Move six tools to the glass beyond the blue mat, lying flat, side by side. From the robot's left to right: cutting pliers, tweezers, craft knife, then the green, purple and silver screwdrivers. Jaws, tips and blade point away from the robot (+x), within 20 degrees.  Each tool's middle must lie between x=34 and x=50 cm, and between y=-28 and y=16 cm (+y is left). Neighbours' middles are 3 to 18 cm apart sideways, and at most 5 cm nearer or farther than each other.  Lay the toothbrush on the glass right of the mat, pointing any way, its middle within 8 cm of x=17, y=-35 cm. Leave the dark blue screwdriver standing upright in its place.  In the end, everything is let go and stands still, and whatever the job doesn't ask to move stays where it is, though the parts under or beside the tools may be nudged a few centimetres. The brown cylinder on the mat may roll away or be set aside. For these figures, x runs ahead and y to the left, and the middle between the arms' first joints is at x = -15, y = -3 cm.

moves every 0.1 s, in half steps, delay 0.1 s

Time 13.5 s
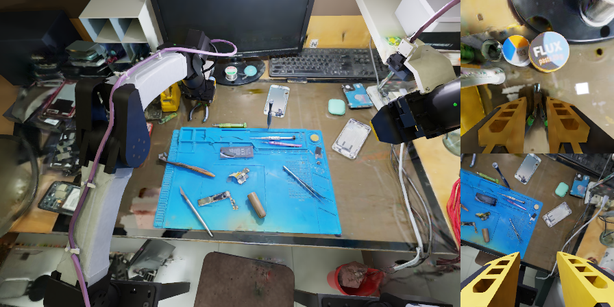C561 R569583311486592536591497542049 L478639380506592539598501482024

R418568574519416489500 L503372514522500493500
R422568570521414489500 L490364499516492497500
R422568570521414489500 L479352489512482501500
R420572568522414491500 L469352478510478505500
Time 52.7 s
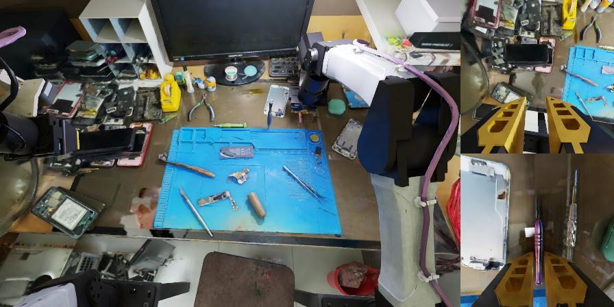C561 R556638367504597522599499489023 L424589303497591542599498513025

R496472532516502501500
R492420540528502505500
R492370546538502506500
R502374532534496508500
R515380519530492510500
R516374503531484514524
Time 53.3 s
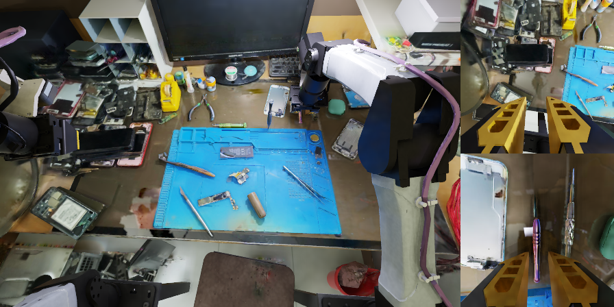C561 R556636365503598522600499490024 L424589303497591542599498513025

R514372497535478516524
R511366483541472514513
R503356478549464513500
R472348464553450511500
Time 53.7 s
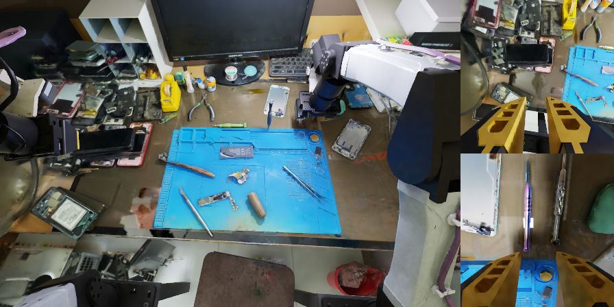C561 R559631351497598519600503500047 L424589303497591542599498513025

R444344457557438511500
R428348458557434511500
R418356460557432511500
R404370453548430511500
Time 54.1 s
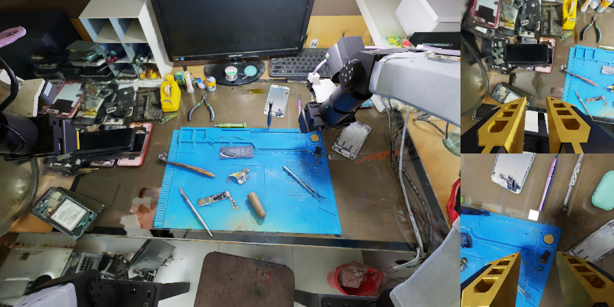C561 R553619335487596525596506528047 L424589303497591542599498513025

R401384439538428510500
R380368462541424512500
R363352479547420515500
R356390500537422514500
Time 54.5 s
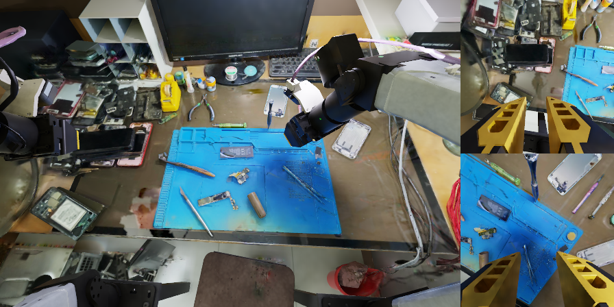C561 R538610324475593525580505560047 L424589303497591542599498513025

R355426518529426514500
R362444535525432513500
R368464541521436511500
R371466555523436513500
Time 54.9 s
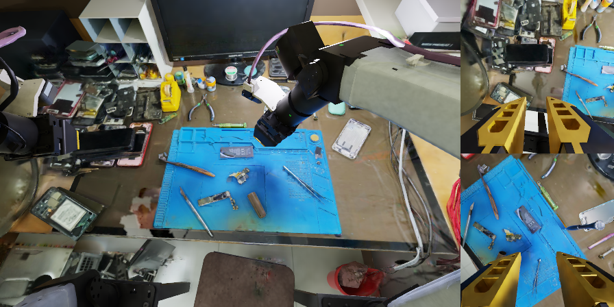C561 R518608325465592518554504584047 L424589303497591542599498513025

R368456571529434518500
R377466592531434520500
R389484598529436518500
R428504604525446515500
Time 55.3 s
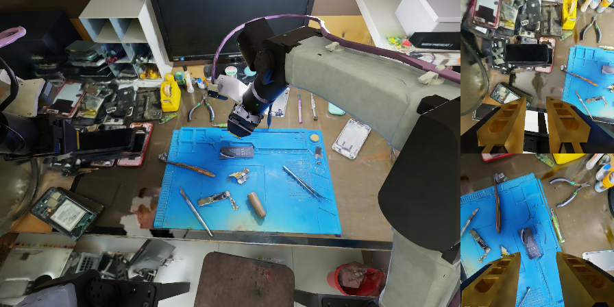C561 R501612338458590512527499596047 L424589303497591542599498513025

R462514606523454513500
R477510591529464516500
R481500585535470518500
R479492555529482512500
